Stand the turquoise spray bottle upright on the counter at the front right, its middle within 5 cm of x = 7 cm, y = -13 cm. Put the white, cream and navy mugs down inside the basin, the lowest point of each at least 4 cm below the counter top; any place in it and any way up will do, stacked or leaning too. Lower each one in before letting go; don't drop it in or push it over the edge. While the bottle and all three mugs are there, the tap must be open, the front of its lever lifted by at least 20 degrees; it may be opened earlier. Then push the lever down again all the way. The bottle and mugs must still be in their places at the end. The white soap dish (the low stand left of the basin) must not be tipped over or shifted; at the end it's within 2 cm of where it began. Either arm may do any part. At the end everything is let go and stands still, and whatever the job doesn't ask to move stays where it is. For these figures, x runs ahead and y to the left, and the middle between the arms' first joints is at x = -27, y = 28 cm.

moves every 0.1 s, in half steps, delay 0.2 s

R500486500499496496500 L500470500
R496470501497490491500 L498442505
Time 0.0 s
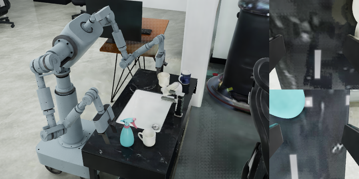C534 R470784543527596492465502406088e394776551 L552793733501600499468499405088e492771760

R503474497493482481500 L501422504
R511482494491476474500 L501414504
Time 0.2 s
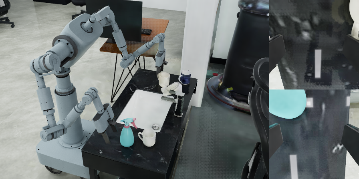C534 R470781543530595493468503405088e393776551 L552787733500600499467499406088e495769758

R513492495491472469500 L505436492498498494500
R515498495492468465500 L510458480497500491500
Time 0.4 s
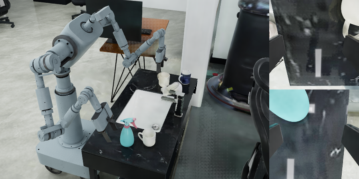C534 R472779543541591493477503403088e386777551 L552777734500600499467499406088e500766756

R512498498495470462500 L518478451493504481500
R510496503498474460500e366494542 L530490423492506471500
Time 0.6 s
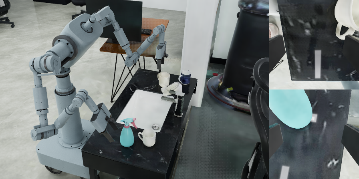C534 R475778542555583496490502401088e374777554 L553772731504600498466499406088e502764753

R506486511500484458500e371490568 L524496430492504473500
R502478518500492453500 L518500443492502477500
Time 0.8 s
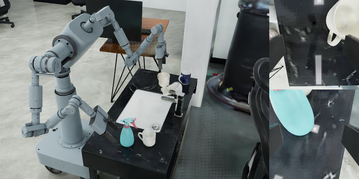C534 R477776542569572501501501400088e360777559 L557770722516599494463500407088e502764751

R498470529500498453500 L507504472496500489500e479512484
R496464536502504453500 L499504498e488506485
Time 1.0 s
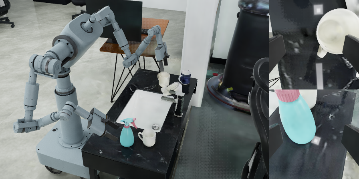C534 R479772543582558503504500400088e348776569 L560770715525596490462500408088e500765750

R495462538503508454500 L498504505
R493460539503512456500 L498504505
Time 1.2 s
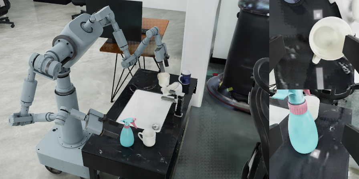C534 R479767546591541502503499400088e338774583 L560770714526596490461501408088e498766749

R493466534502510465500 L499502504
R494474530502508476500 L498502505
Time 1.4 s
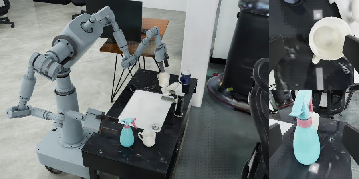C534 R478762549597524497497499400088e332770596 L560770714526596490461501408088e498766748

R498484518500504487500 L499502504
R502496510
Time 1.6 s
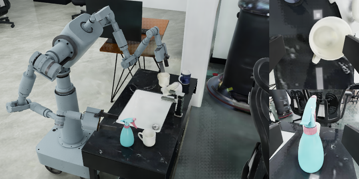C534 R477759551599514493493499400088e329767604 L560770714526596490462501408088e498766748

R502496506
R502496506
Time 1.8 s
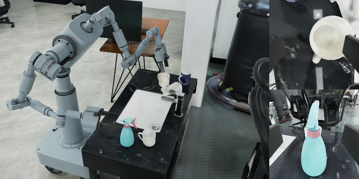C534 R477760552599514493493500400088e329766607 L560770714526596490462501407088e498766748

R501496504
R501496504
R501496504
R526504501501504502474 L505524502500500500460
R551510501501510502474 L508546505499502498460
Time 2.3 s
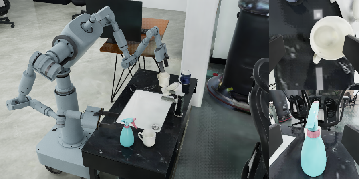C534 R477759552599513493493500400088e330767607 L560770714526596490462501407088e497766749

R561512499500508500491 L506556504500502500470
R563516497 L504558501501500502487
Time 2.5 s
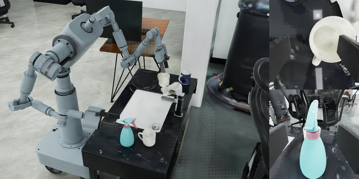C534 R482761552598515489489500401065e334769609 L561774714526596489462500408052e495768751

R547510496 L503544501501500502495
R531506497 L501530502
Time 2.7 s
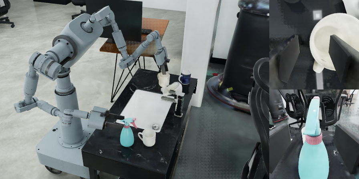C534 R489763552598515488488500401064e341772610 L561781714526596489462500408042e492770753

R515504499 L500514500e487506494
Le492502490
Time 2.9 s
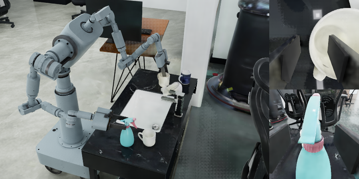C534 R493764551598514488488500401063e345774609 L562784714526596489461500408041e491772754

hold
hold
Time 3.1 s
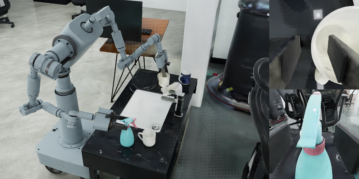C534 R493764551598514488488500401063e345774609 L562784715526596489462500408040e490772753

hold
R502498499500500500460 L503500501500500500460
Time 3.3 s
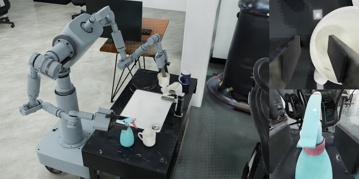C534 R493764551598514488488500401063e345774609 L562784715526596489462500408040e490772753

R502500499500500500460 L503500501500500500460
R500500500500500500460 L502500499500500500478
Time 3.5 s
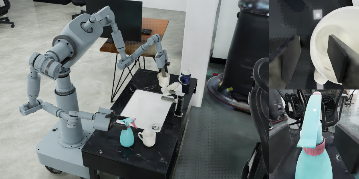C534 R493764551598514488488500401045e346774609 L562784715526596490462500408022e490772753

R500500500500500500470 L502500499500500500492
R502500499500500500471 L501500502500500500492
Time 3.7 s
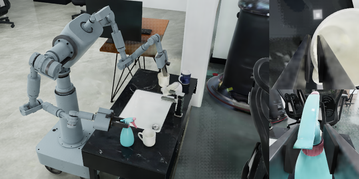C534 R493764551598514488488500401030e346774609 L562784715526596489462500408008e490772753

R500500500500500500471 L500500500500500500492
R500488500 L500484500
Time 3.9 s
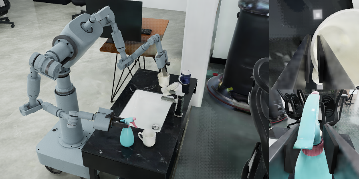C534 R493764551598514488488500401030e346774609 L562784715526596489462500408008e490772753

R500478500 L500468500
R501476502 L502464499
R502478499 L502466499
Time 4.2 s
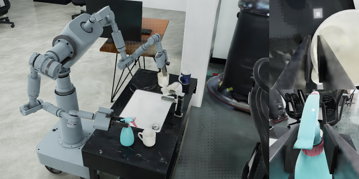C534 R493762552598515489488500401030e347774609 L562782715525596490462501408008e492771752

R502488499 L502480499
R500496500 L502494499
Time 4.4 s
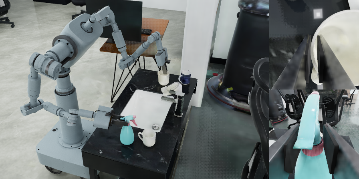C534 R494760552598515489488500401030e348775610 L562778715525596490461501408008e493769751

hold
hold
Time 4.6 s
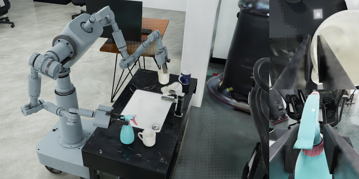C534 R494759552598515489488500401030e348775610 L562778715525596490461501408008e494769751

hold
R485498499500490500490 L474502492501506502492
R467498497500480500490 L446504485501512504492
R451502494500472500490 L421506463502516506492
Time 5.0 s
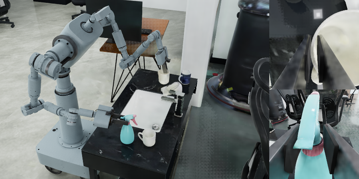C534 R492759553599514492492501400030e346775606 L560777715525596490460500408008e493770750

R440502494500466500490 L404508445503520508492
R438502493498464501490 L411510419502518506492
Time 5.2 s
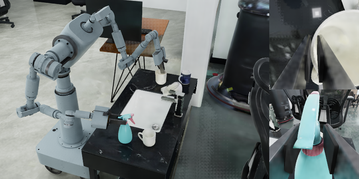C534 R487758552599514503502501400030e340774597 L551778711522597489455501411008e490771748

R438502493498464501490 L424508400501514502492
R437500491500464500490 L440506386500510500492
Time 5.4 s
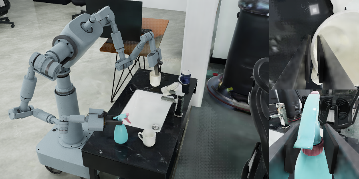C534 R480758552598513517517501401030e334772587 L542779703519597489449500414008e486772744

R435500491500464500490 L452508379
R437502491498464501490 L452506377500506500492e496486455
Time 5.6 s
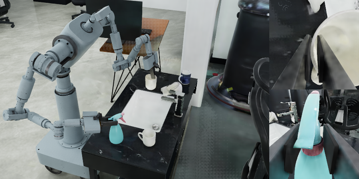C534 R473758552594513531531501405030e331770578 L535780691519598488446500416008e483772737

R439504490499466503490 L450506378497508499492e505484462
R452510490500472500490 L451506388499506498492
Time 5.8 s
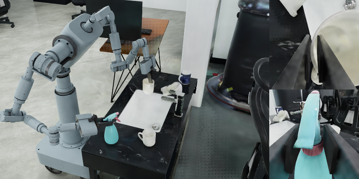C534 R466759552589514544544501410030e329767570 L529781677518598488444500417008e482771732

R463518492500478500490 L448506391500506500492
R479520495500488500490 L457522411501506502492e506486475
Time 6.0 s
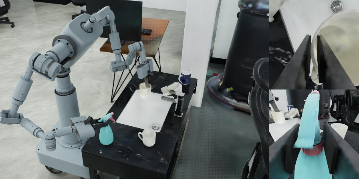C534 R460760550583514553554501416030e329766563 L524782665519597487443500418008e481769727

R491522499 L467538431e515494499
R497512499 L483566459
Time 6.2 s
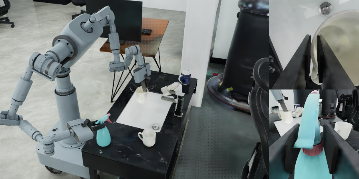C534 R457762550580514558558501419030e329765561 L518783654517597486440499420008e481768723

L491588474
L493612488
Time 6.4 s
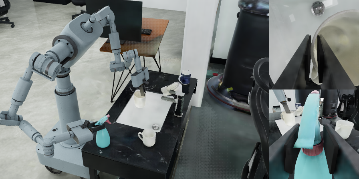C534 R457763549580514558558501419030e329765561 L517789648518597485440499420008e481768724

L495624493500500500492e495526557
L497610499e501520551
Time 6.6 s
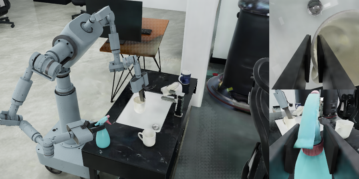C534 R457763549580514558558501419030e329765561 L517801646518597485440499420008e479771728

L501590504
L501560502
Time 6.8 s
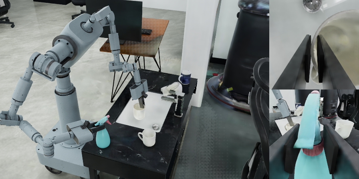C534 R457763549580514558558501419030e329765561 L516814646518597486440499420008e478773733

L499536503
L500516500
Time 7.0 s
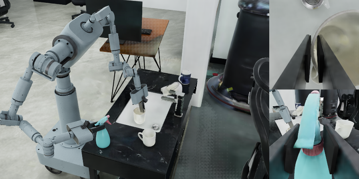C534 R457763549580514558558501419030e329765561 L516821646518597486440499420008e478774735

L498504501
hold
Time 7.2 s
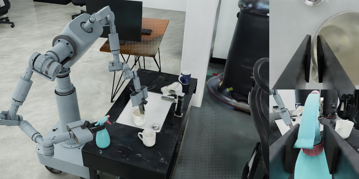C534 R457763549580514558558501419030e329765561 L517822646518597486440499420008e477774735

hold
R500500500500500500537 L500500500500500500532
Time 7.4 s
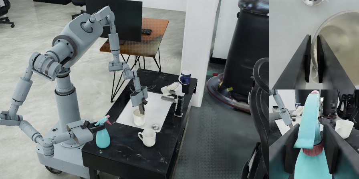C534 R457763549580514558558501419030e329765561 L517822646518597486440499420008e477774735

R500500500500500500537 L500500500500500500532
R500500500500500500527 L500500500500500500519
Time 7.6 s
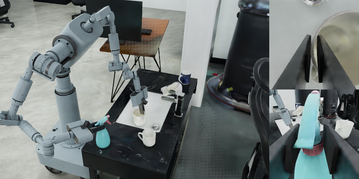C534 R457763549580514558558501419040e329765561 L517822646518597486440499420020e477774735

R500498500500500500506 L500498500
R477492485 L498472501
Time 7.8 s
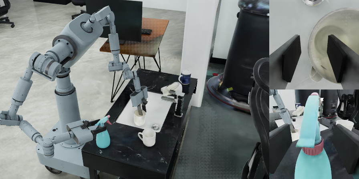C534 R457763549580514558558501419067e329765561 L517822646518597486440499420039e477774735

R454486468 L497446503
R448484461 L496414501
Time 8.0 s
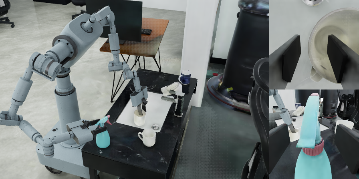C534 R455762549580513558559501419067e328765561 L516821647518598487441500420039e478774735

R448482461 L496392501e529476468
R471474479497504503500 L501388502e533472467
